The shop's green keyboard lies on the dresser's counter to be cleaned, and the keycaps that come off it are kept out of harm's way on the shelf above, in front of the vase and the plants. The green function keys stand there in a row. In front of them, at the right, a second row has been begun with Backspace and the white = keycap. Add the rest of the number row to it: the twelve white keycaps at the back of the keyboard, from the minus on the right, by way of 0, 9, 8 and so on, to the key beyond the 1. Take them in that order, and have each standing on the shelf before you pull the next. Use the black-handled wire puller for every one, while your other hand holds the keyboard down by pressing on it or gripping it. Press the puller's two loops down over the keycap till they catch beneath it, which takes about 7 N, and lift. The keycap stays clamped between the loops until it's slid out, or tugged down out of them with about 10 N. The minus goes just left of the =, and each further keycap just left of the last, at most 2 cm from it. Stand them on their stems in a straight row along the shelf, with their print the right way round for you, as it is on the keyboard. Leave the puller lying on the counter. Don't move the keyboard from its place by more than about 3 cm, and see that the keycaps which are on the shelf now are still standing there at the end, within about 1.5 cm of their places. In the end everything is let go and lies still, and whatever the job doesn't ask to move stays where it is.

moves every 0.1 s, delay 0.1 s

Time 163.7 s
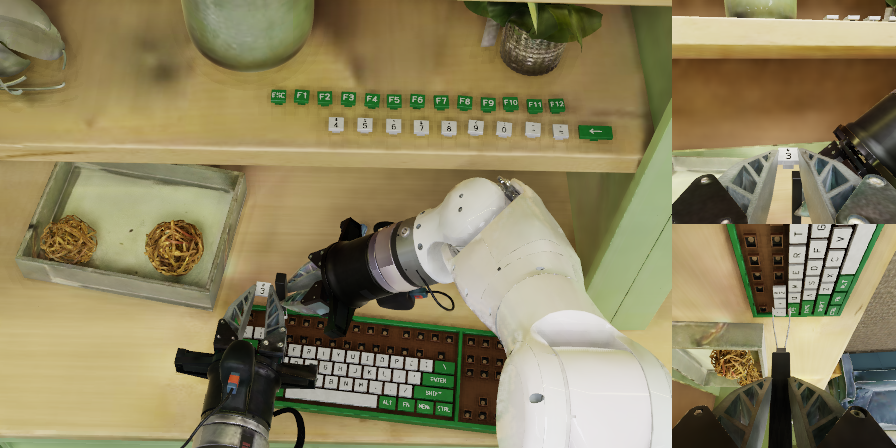C558 R489766387428568510486499401014e550673313 L487742376513508599599501487015e408752267

R496506501 L507458509502499498490
R497504501 L505472506502499498490
R497504501 L508474507
R496505501 L510471510501499500490
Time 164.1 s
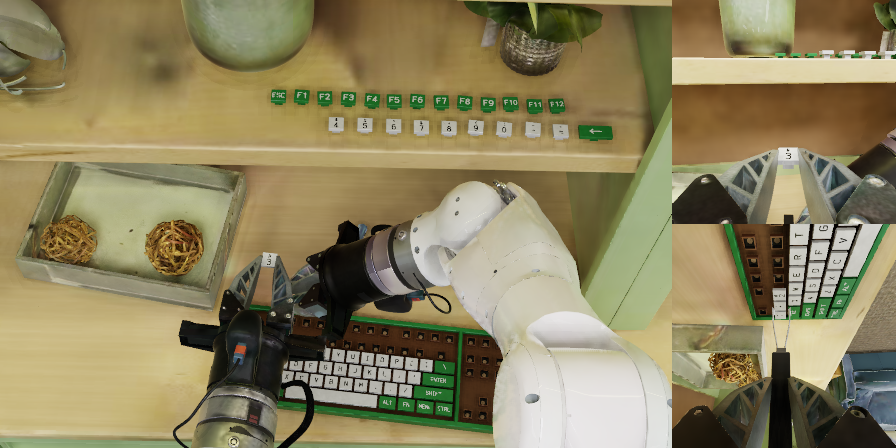C558 R488767387428568510486499401014e549674313 L489731379513507599599500487015e413753273

R495506500 L511462513
R496504500 L508476508
R497504501 L508476510500499499490
R497505502 L511474515
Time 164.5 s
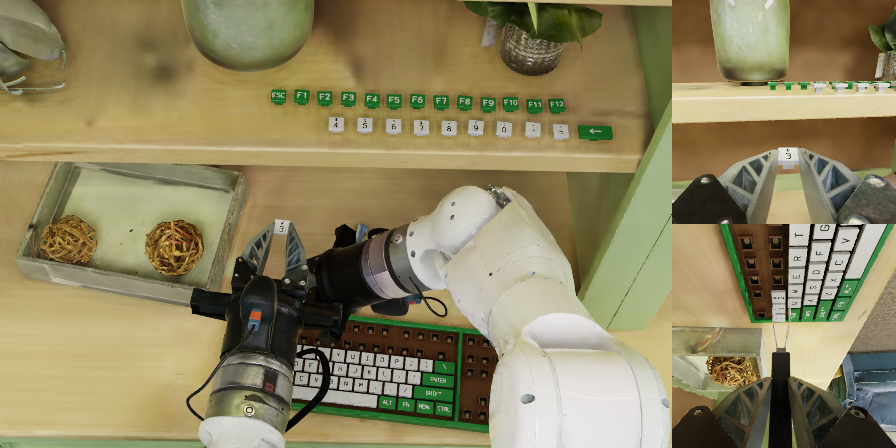C558 R488769387428568510486499401014e549675314 L492720383511507599599501489015e421752281

R496506501 L514464517500499499490
R496504500 L508477511
R496503501 L507484517499498498490
R496505501 L506489528496497499490
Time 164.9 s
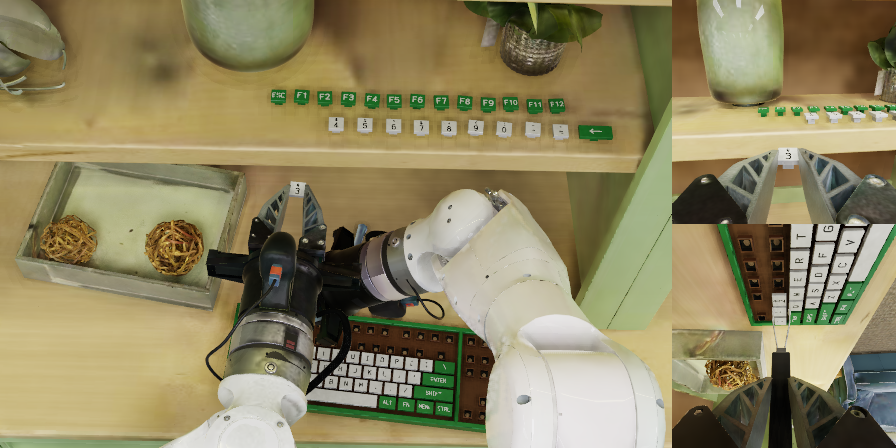C558 R487771387428568510486499401014e549677314 L496711389510508599600500490015e430750289

R496506501 L507485530496497499490
R497504500 L504488520e511484519
R498501501 L503495517498498500490e504485515
R498500501 L501500518498498501490
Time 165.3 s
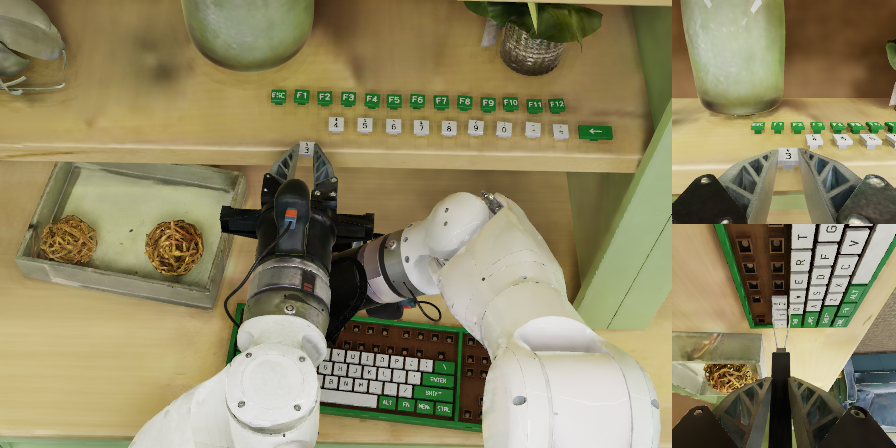C558 R486773387428568510486499401014e548678314 L498707399507513599600499494015e437745297

R498500500 L501499517498498500490
R498500500 L502500513
R498500500 L502499510498499500490
L501499508
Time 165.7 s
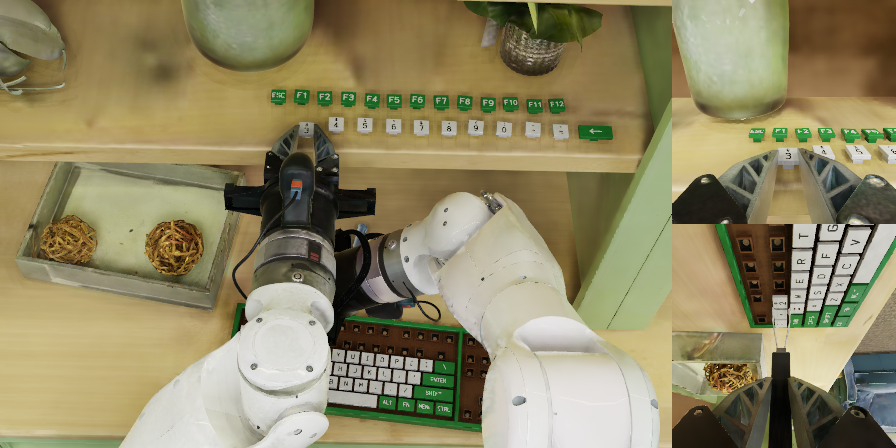C558 R486773387428568510486499401014e548678314 L498708405504516599600500496015e439741300

L502498506e498491507
L501502504e494493505
L499504503
L499506502
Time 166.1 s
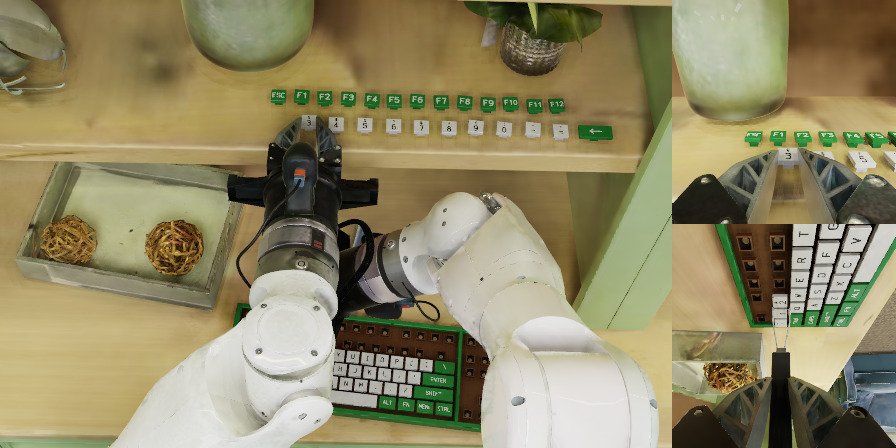C558 R486773387428568510486500401014e548678314 L499708407504517598600500496015e439739302

L500506501
Re495501500 L500504501
Re495501500 L501503500
R503503499 L500502500
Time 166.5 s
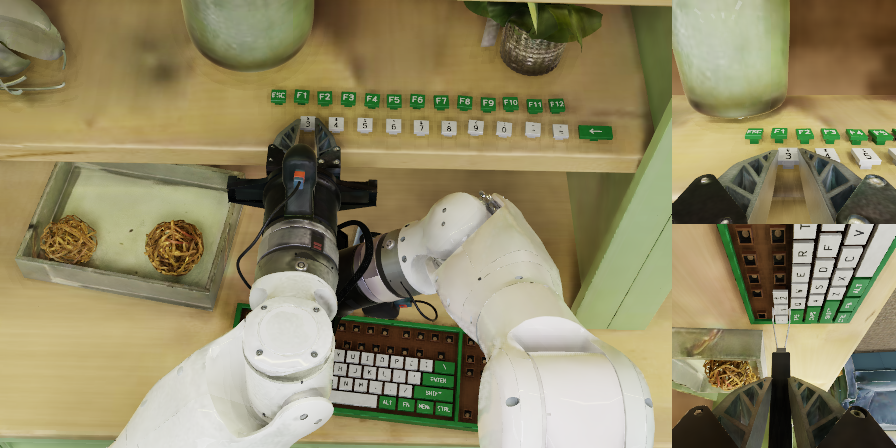C558 R485772387427568510486500401014e547678314 L499709408503516599600500497015e438739302

L500502500
L500502500
L500502500
L500502500
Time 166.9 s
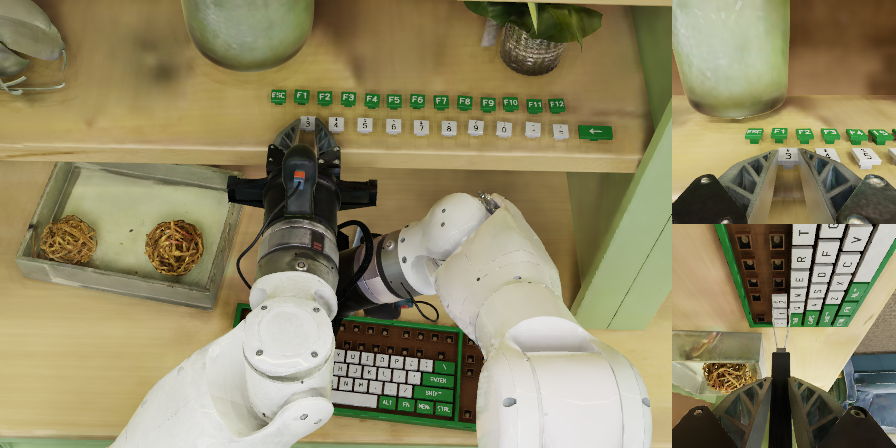C558 R486773387428568510486500401014e547678314 L499709408503516599600500497015e438739302

L500502500
L500502500
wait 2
L500502500499500500514
L500502500499500500508
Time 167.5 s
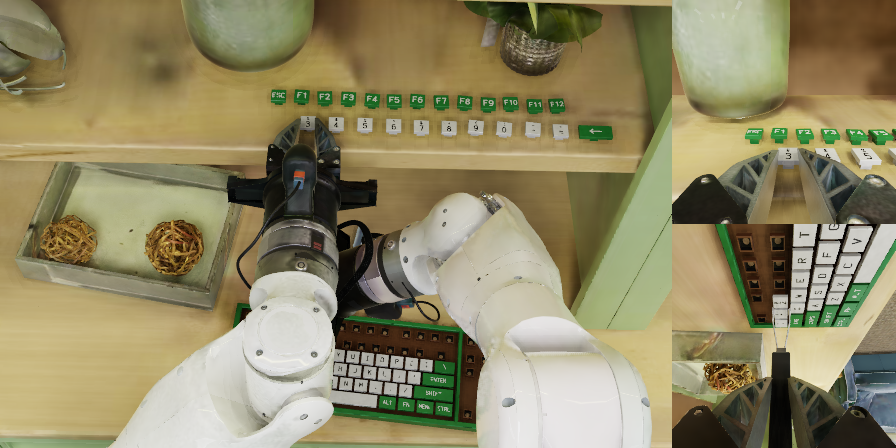C558 R486773387428568510486500401014e547678314 L499709408503517599600500497015e438739302

hold
L500497500
L500497500
L500497500
L500494495
L500491491
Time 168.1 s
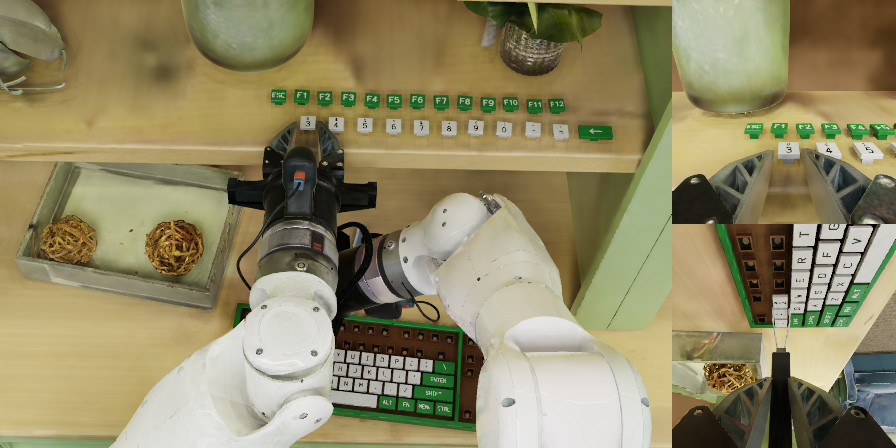C558 R486773387428568510486500401014e547678314 L498710408503518598600500497022e438739301

L502492482503502499500
L502496475504503499500
L497504469505503500500
L495507466506504500500
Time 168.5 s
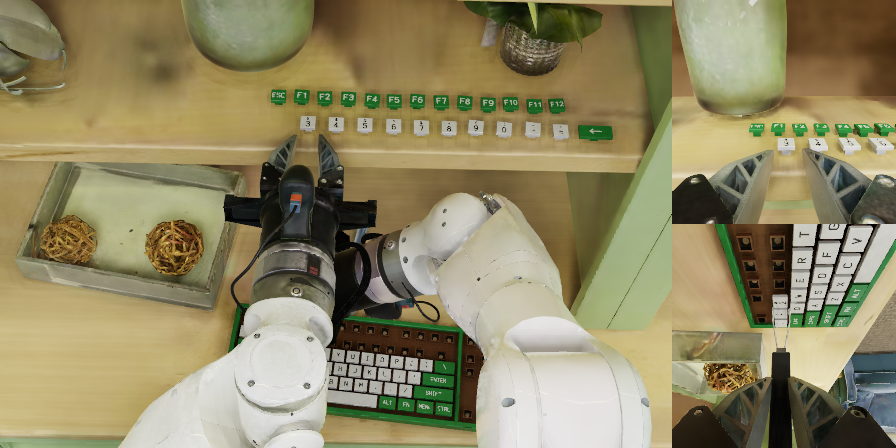C558 R486773387428568510486500401014e547678314 L498708400506514599600499495022e435742298

L495510467505504501500
L491518475502503501500
L488526480
L485529483500501500500
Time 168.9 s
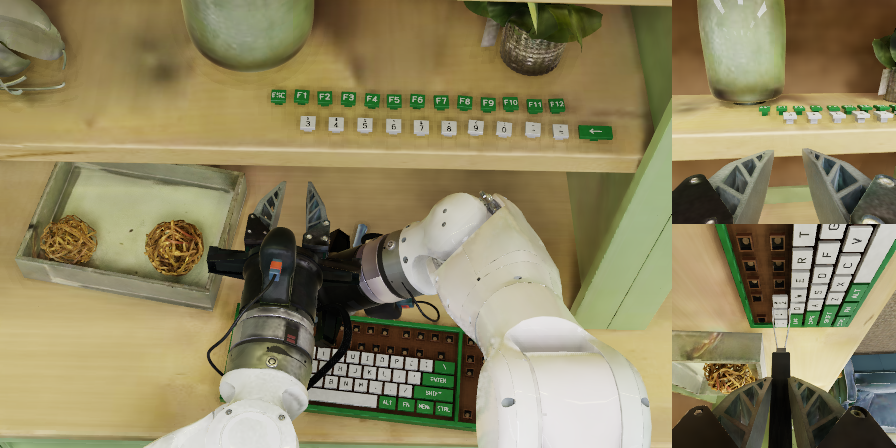C558 R486773387428568510486500401014e547678314 L495713388510508599600500490022e425747290

L486530485
L484532487500502501500
L485533488
L485534489498501501500
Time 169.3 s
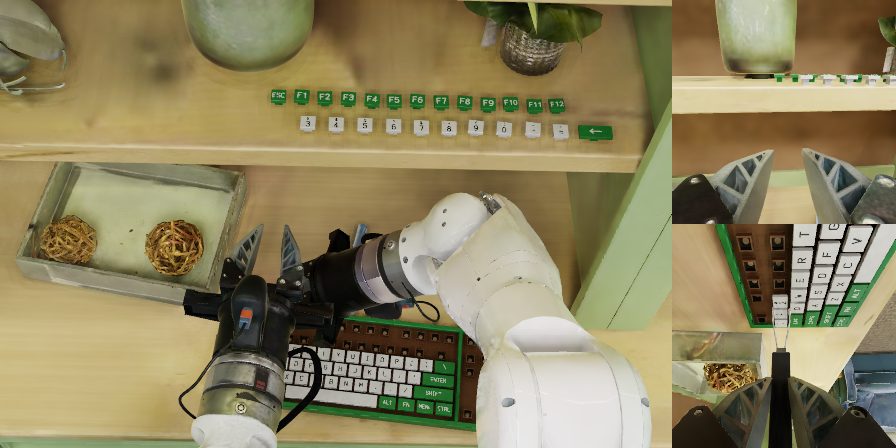C558 R486773387428568510486500401014e547678314 L489725383511507599599499489022e414749280

L488535490497502501500
L489534490497501501500
L491535491496501501500
L494536492495502501500
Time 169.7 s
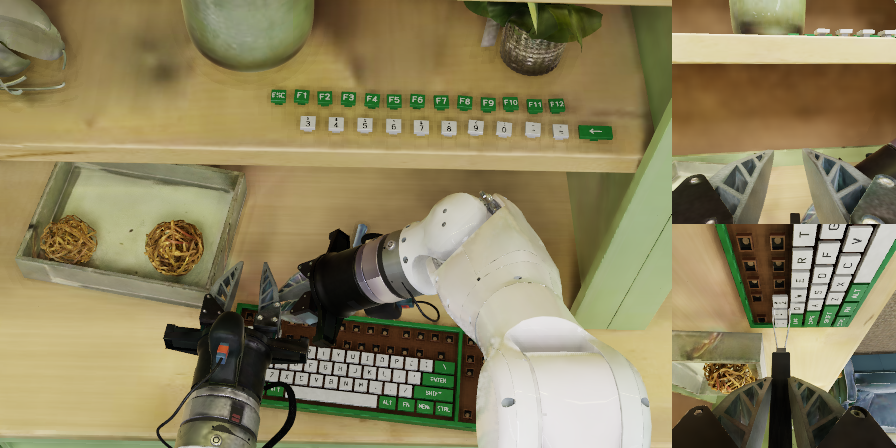C558 R486773387428568510486500401014e547678314 L484738379513511599599499487022e406748271

L493536494495501502500
L496538496494501502500
L499538497493502501500
L500537497493501501500
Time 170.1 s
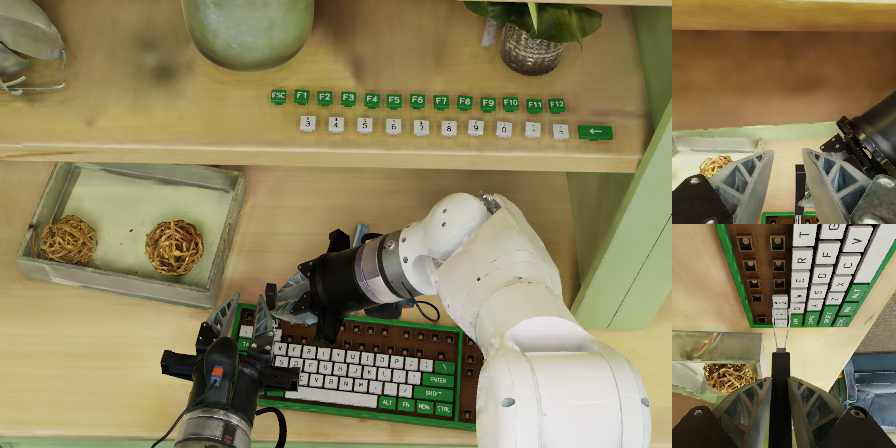C558 R486773387428568510486500401014e547678314 L482752377514518597599500485022e402748267

L501537498493501501500
L505538499492502501500
L505537500492501501500
L506536500491501501500e509508499
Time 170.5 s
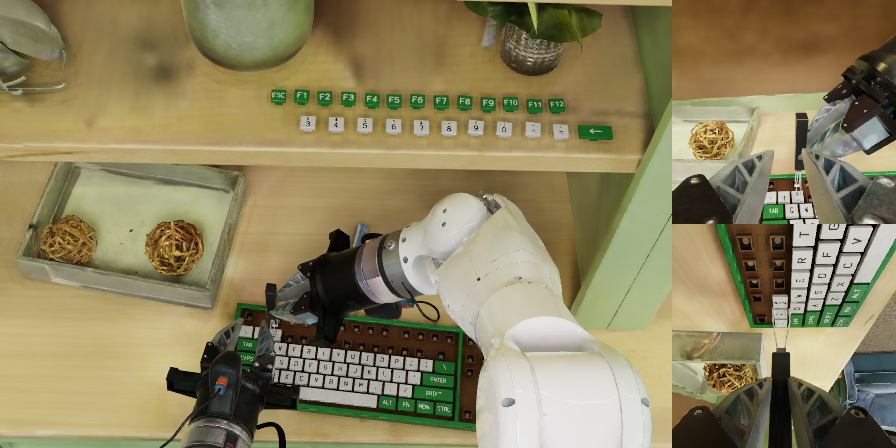C558 R486773387428568510486500401014e547678314 L482768377515529595599500484022e403749266

L507535500491502500500
L505529500493501500500
L503521500495500501500
L504517500496501500500
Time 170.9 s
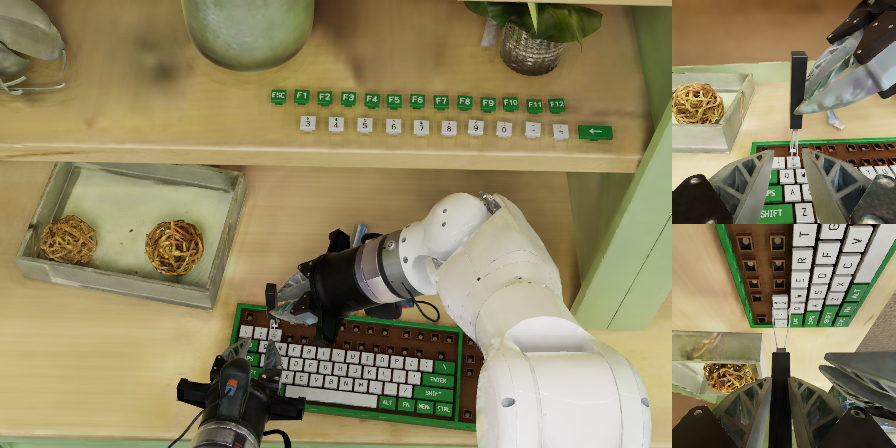C558 R486773387428568510486500401014e547678314 L484781377516539591599500483022e406751266

L504515500497501500500
L503513501497501500500
L504511500
L502508500498500500500
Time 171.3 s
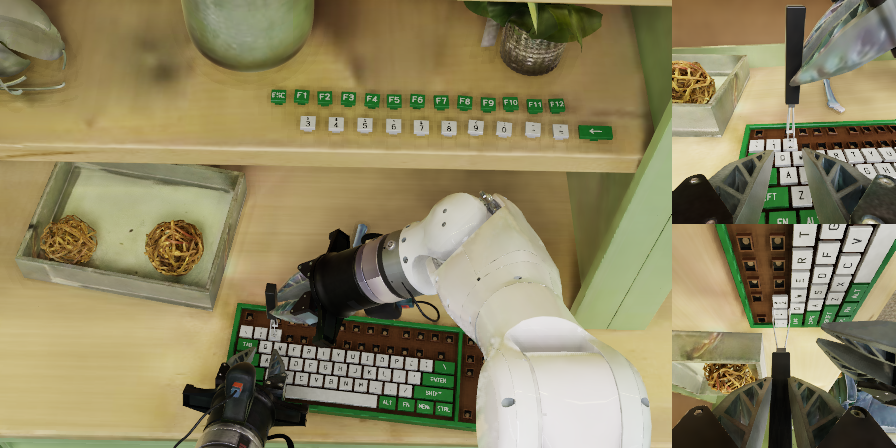C558 R486773387428568510486500401014e547678314 L485787377516543589598499482022e407752266

L503507500
L503506500498500500500
L502507500
L502506501499501500500
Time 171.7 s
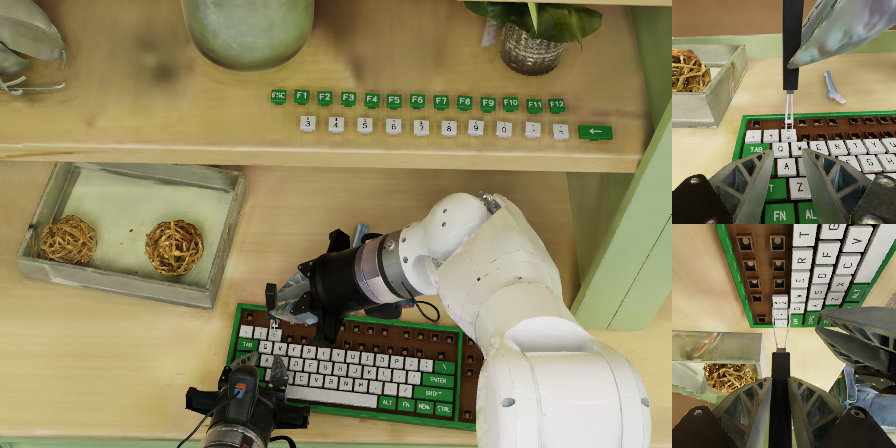C558 R486773387428568510486500401014e547678314 L485790377516546587598499482022e408752267

L502504501
hold
hold
hold
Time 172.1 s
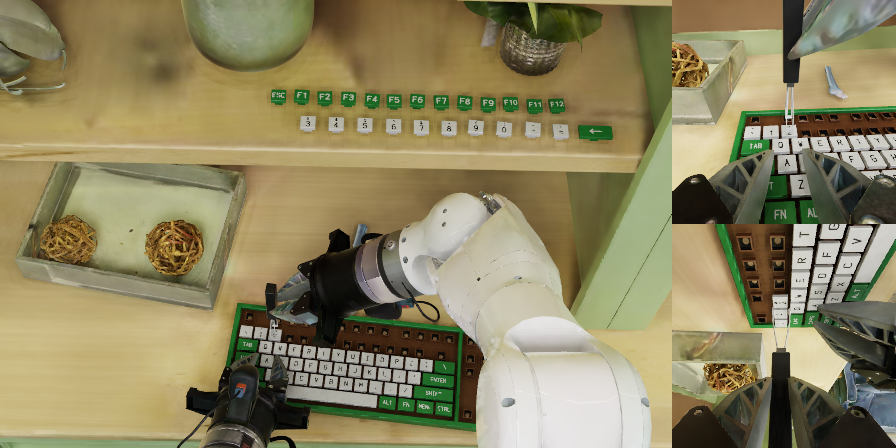C558 R486773387428568510486500401014e547678314 L486792377517547587598499482022e408752267

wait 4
R499501500 L501504499499500500509
R499503499 L501508499499500500509
R500505499 L500508500500500500506
R501506500 L499507500
R501507500 L500506499
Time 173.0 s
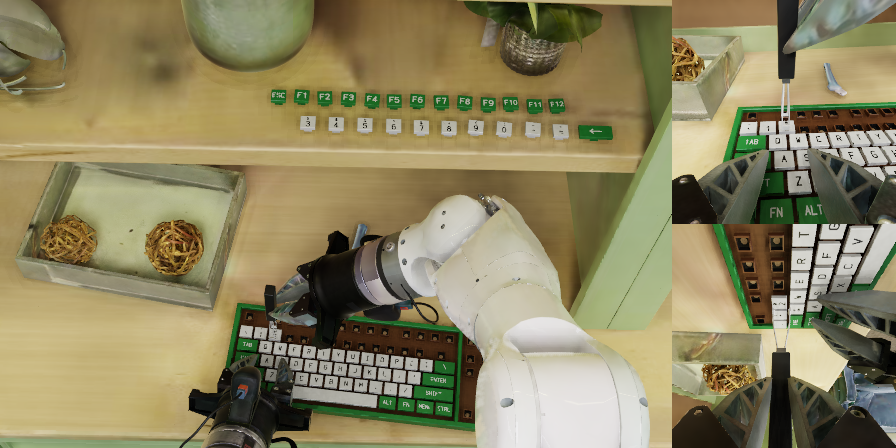C558 R486774387427568510486499401014e547679315 L486794377517547587598499481031e409752267

R500507501 L500505499
R500508501 L500504499
R501510499 L500504498
R501508499 L500504498
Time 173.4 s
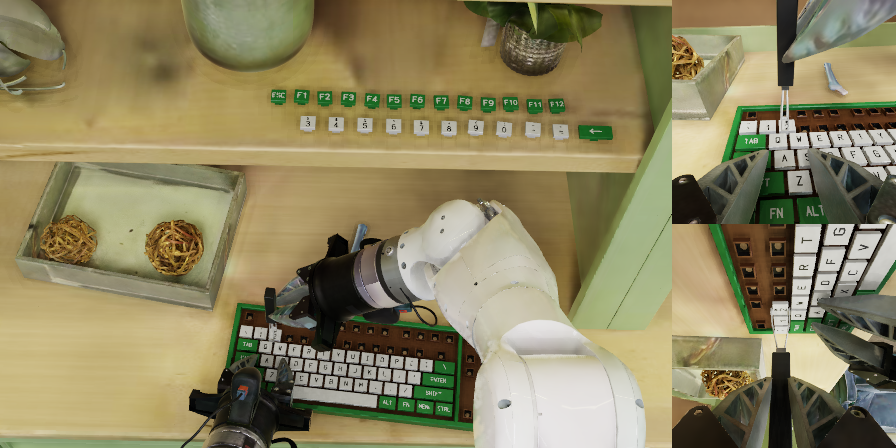C558 R485776388427568510486500401014e547681315 L486794378517546587598499482031e409753267

R501509498 L499504498
R501505499 L499504498
R501502499 L499503498
R501499499 L500503498
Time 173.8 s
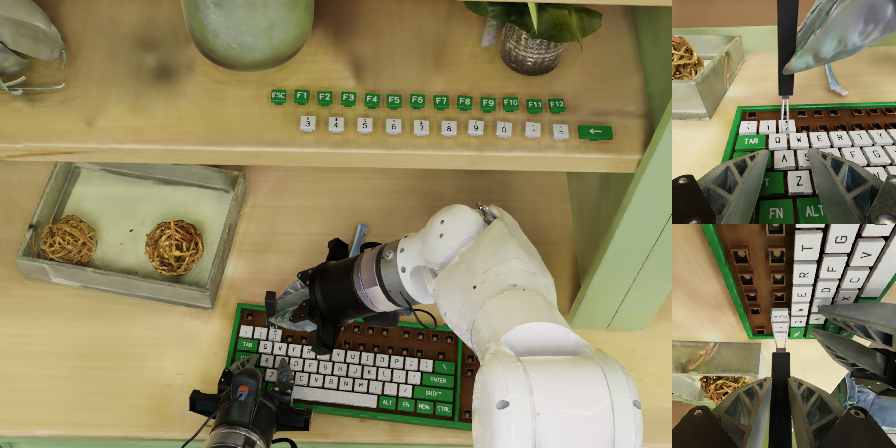C558 R485778387427568510486500401014e546682315 L486794378517546587598499482031e409753267

R501496499 L500503498
R501492500 L499503498
R500489500 L499503498
R500484500 L500503498
R500482500 L500503498
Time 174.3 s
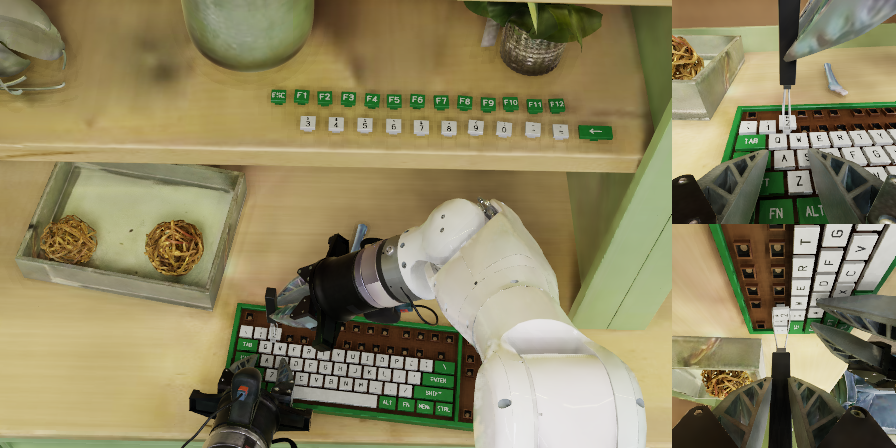C558 R486775387428568510486500401014e546679315 L486794378517546587598499482031e409753267

R500481500 L500499500502500500500
R500480500 L500495502504499499500
R501484501 L500491504506499499500
R501488501 L500487505508498499500
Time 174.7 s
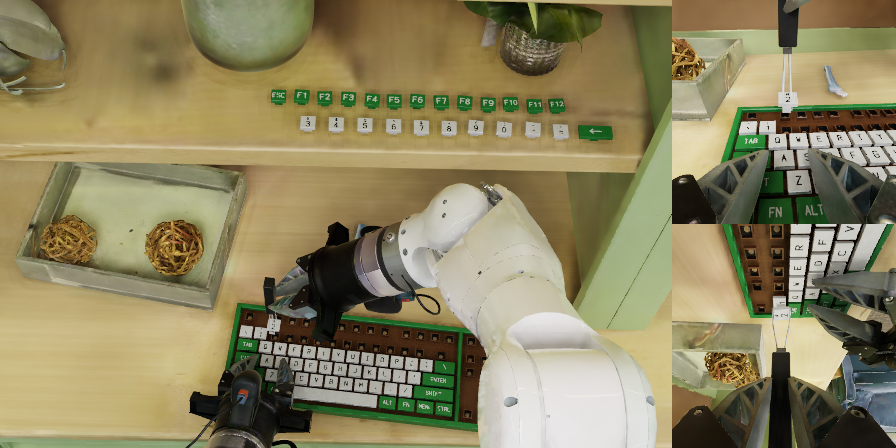C558 R486768387428568510487500401014e547674313 L486794378517543589598499482031e409753266

R501495500 L501487506508498499500
R500498500 L502488507507498499500
L501488510508498499500
L501488510508498499500
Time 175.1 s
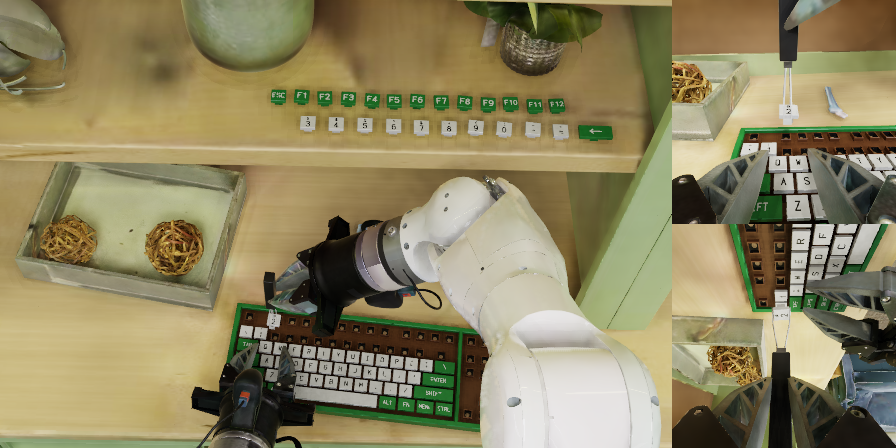C558 R486766387428568510487500401014e547673313 L487789380515533593599499485031e410754266

L501490510507499499500
L501490510506499499500
L500491509505499499500
L501492506504499499500
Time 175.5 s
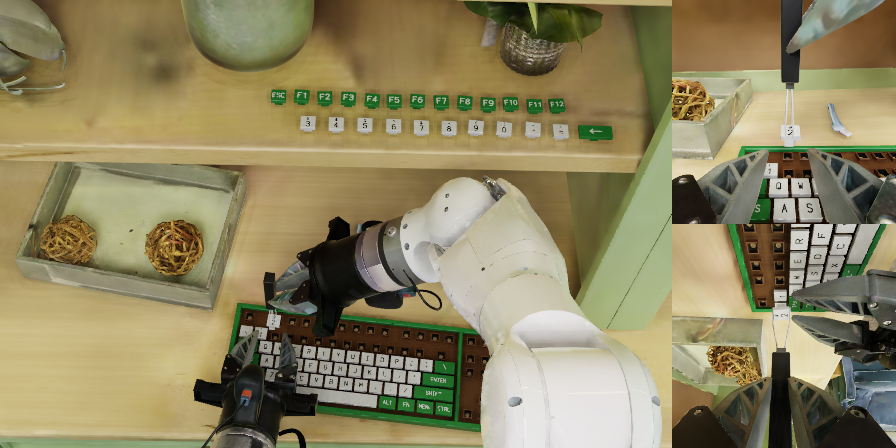C558 R486766387428568510486500401014e547673313 L487787383513525596599499486031e412755266

L501493506503500500500
L501493507504500499500
L500491508505499499500
L501493507504499500500
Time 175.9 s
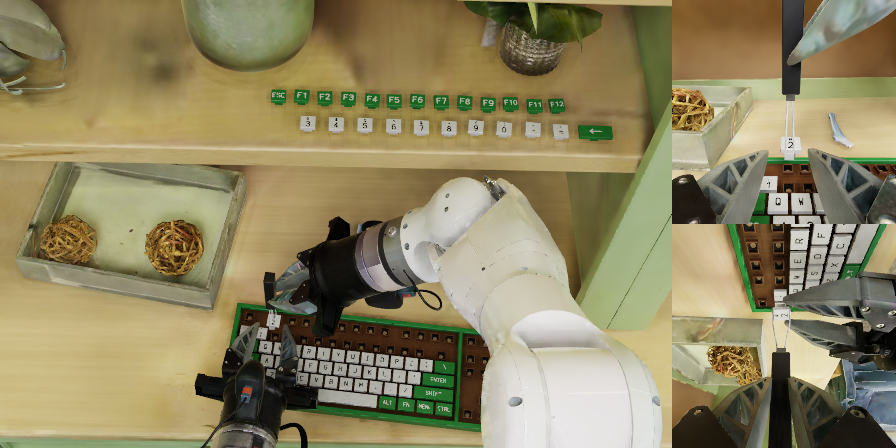C558 R486766387428568510486500401014e547673313 L487785385513520597599499487031e413755267

L501493505
L500494503
L499495502
L499495502
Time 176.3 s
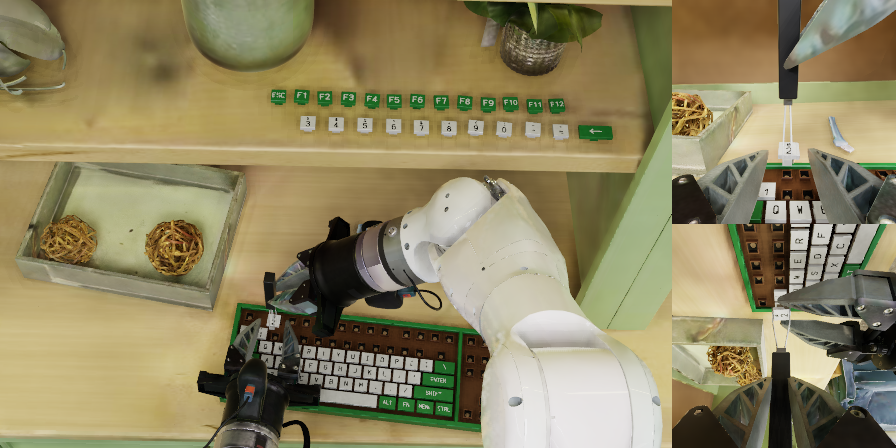C558 R486766387428568510486500401014e547673313 L488785386513519597599499487031e414756268

L499495502
L499496502
L500497501
hold
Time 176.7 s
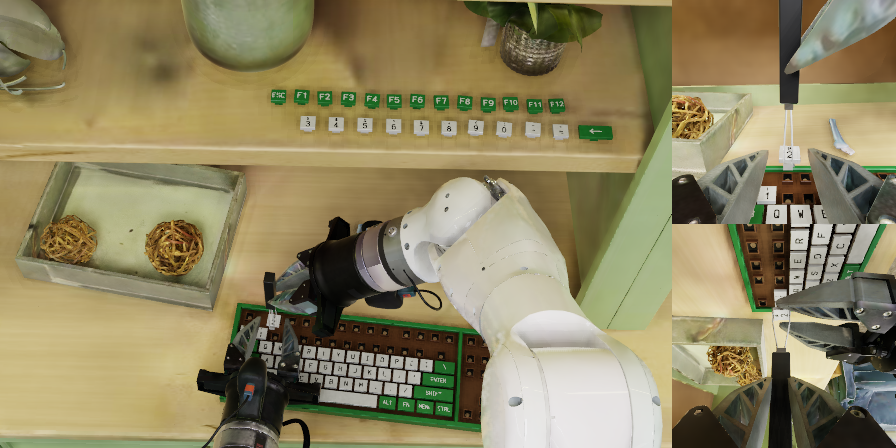C558 R486766387428568510486500401014e547673313 L487784387513518598599499487031e414756268

hold
hold
L500499500500500499468
L500499500500500500468
L500501500500500500482
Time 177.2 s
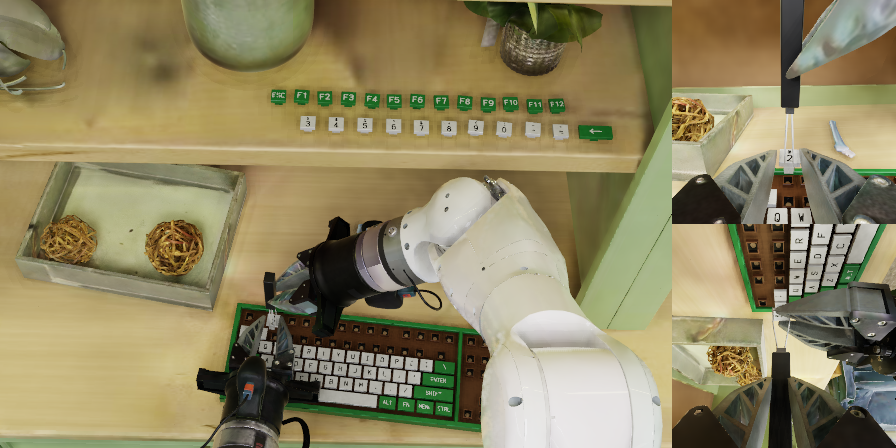C558 R486766387428568510486500401014e547673313 L487784387512517598599499488016e414756268

L500501500500500500486
L500501500500500500486
L500501500500500500486
R500495500
R500491500
R500486500
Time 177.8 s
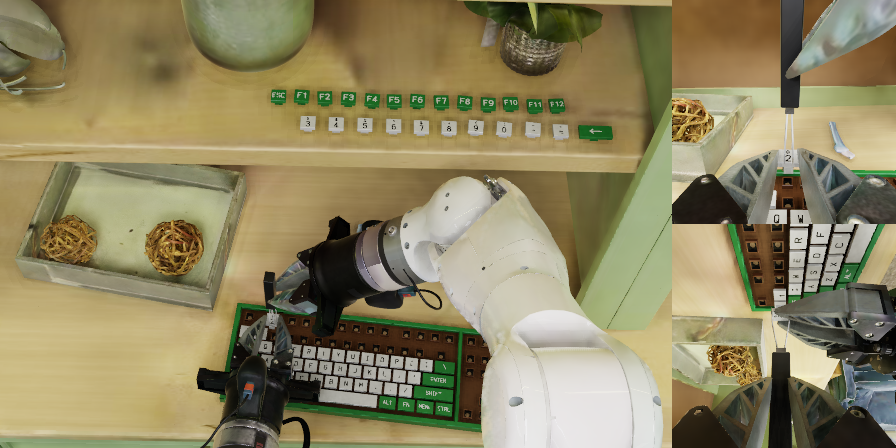C558 R486765387428568510486499401014e547672313 L487783387513517598599499488015e414756268

R500482501 L499503499
R499486501 L498500488
R499496500 L497495477
L496487472
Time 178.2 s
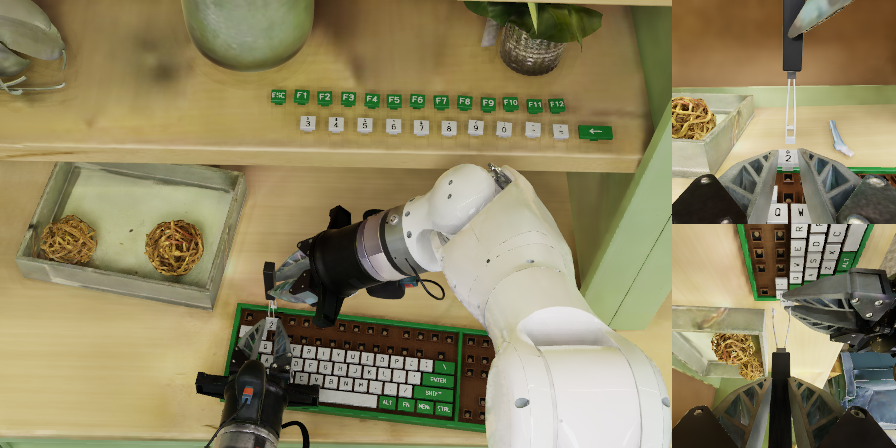C558 R486760387428568510486500401014e547669312 L487783384512517598599499488015e413755266

L495479473
L496480481502500500490
R499503500 L496475491
R498505500 L495468497503500500490
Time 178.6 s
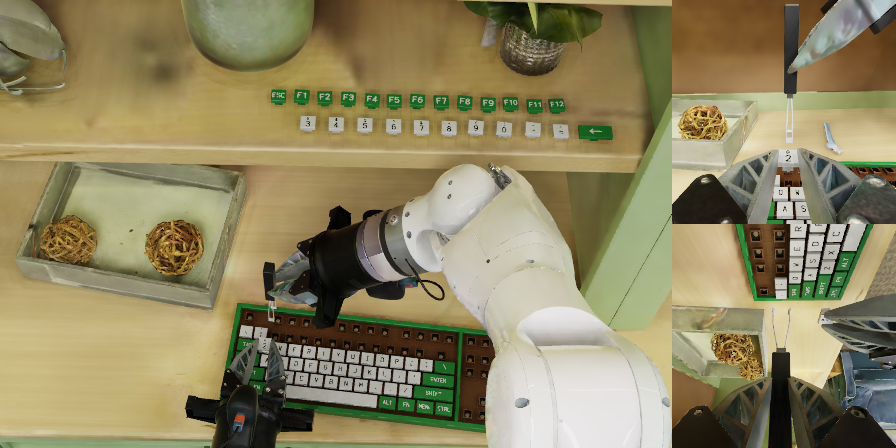C558 R486760387428568510486500401014e547669312 L485776375512517598599499488015e408754262

R497506500 L495459500504500499490
R497503501 L496474501
R497504500 L496473501503500499490
R497505501 L495467501503499500490
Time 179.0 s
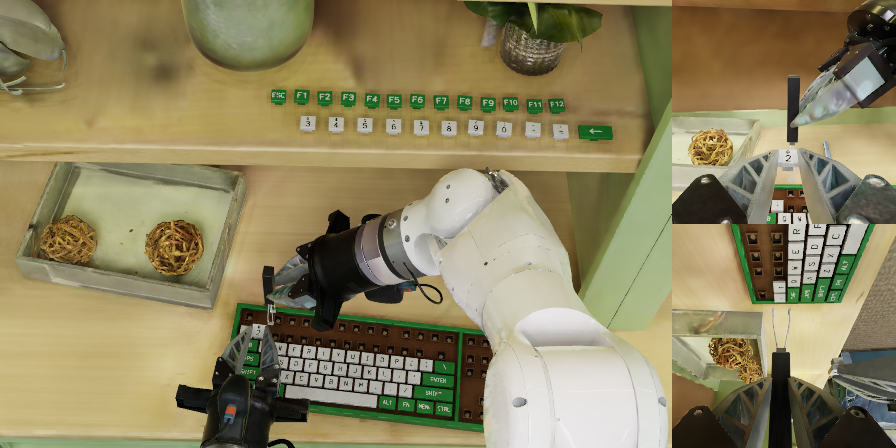C558 R485762387428568510486499401014e547671312 L484765375513514598599499487015e405752262

R496506500 L494459502504499500490
R497503501 L497472501503500499490
R497503501 L497473502503500500490
R497505501 L498467503503500500490
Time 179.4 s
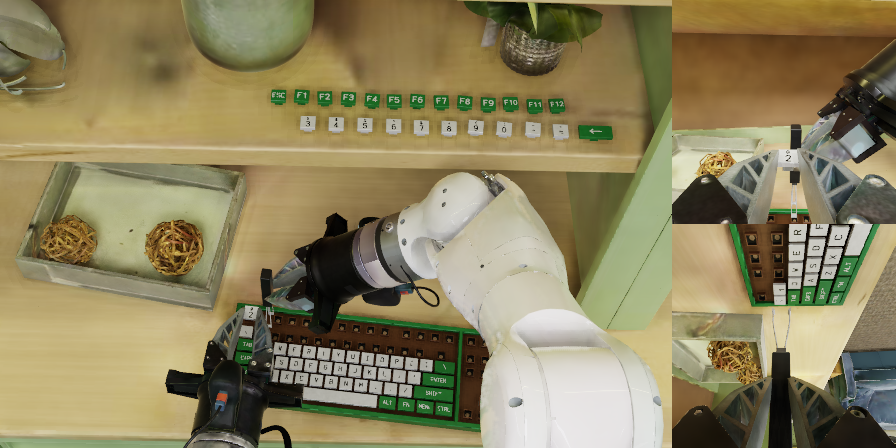C558 R485764387428568510486499401014e547672313 L483754375512511599599500488015e404750264

R496506500 L498457505504499499490e503500506
R497504500 L498472503e503501504
R497503500 L502472504
R496504501 L503467507
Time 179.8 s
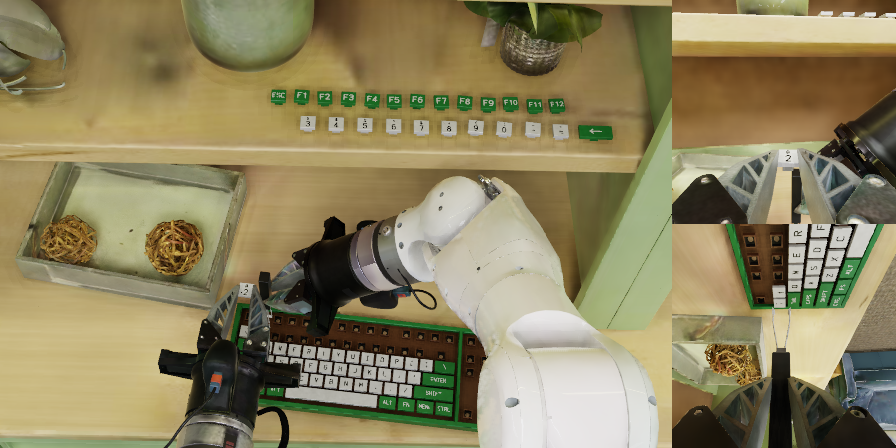C558 R484766387428568510486499401014e546673313 L482743376511509599599500489015e404750266

R496506501 L504456509503499499490
R497504501 L503470506503499499490
R497504500 L506473507
R496504501 L508469510
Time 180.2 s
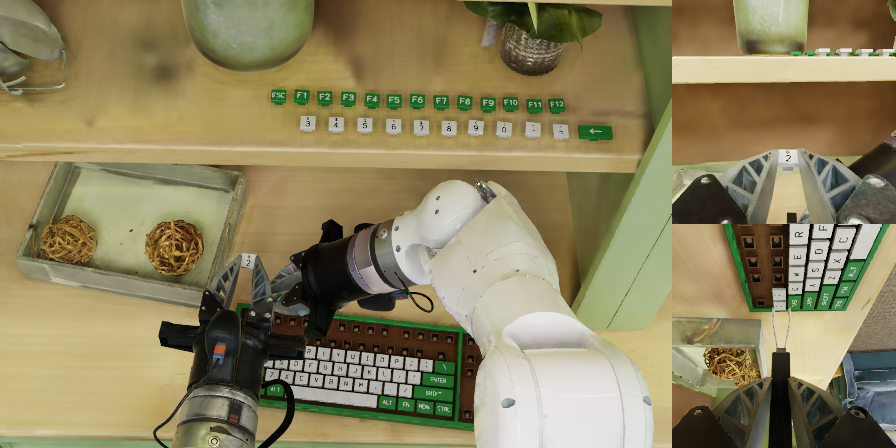C558 R484767387428568510486499401014e546675314 L483731379511507599599501489015e408750272

R496506500 L509460513
R497504500 L505473509
R497504500 L505475511501498499490
R496504501 L508472515
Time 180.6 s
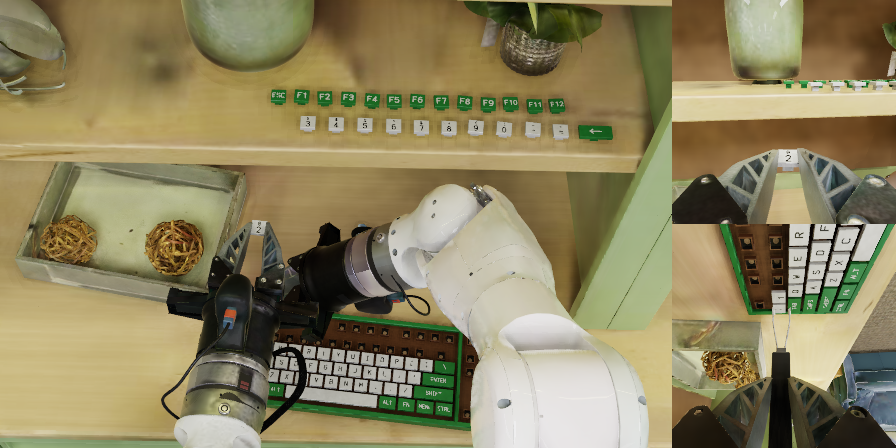C558 R483769387428568510486499401014e545676314 L486720383510507599599501490015e414749280

R496505501 L512463517
R497503501 L506476511
R497504501 L504484517498498499490
R496505501 L504487528496497500490
